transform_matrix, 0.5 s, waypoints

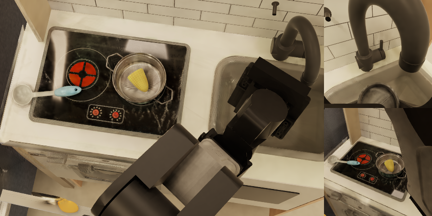R 407 -269 19, 80 -40 -45, -45 -90 0, 62. Camera 98 -115 876, 29 4 -96, 14 -99 0
matrix: 0.405 -0.445 0.799 0.407 -0.200 -0.895 -0.398 -0.269 0.892 0.001 -0.451 0.019; gripper: 0.062

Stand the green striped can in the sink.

matrix: 0.379 -0.449 0.809 0.418 -0.171 -0.893 -0.416 -0.304 0.909 0.020 -0.415 -0.006; gripper: 0.049
